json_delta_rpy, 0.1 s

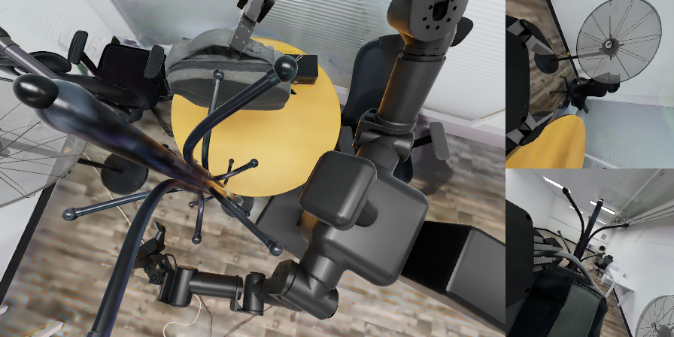R 411 -121 782, -12 97 -19, 47 -11 -88, 13. L 561 434 263, 88 -38 -28, -39 -92 1, 107. Camera 231 120 1115, 9 -15 -98, -85 -52 0

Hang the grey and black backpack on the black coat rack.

{"right": {"position": {"x": -3.5, "y": 5.6, "z": 3.3}, "rotation": {"roll": 0.2, "pitch": 0.2, "yaw": -0.2}, "grip": 0.00}}
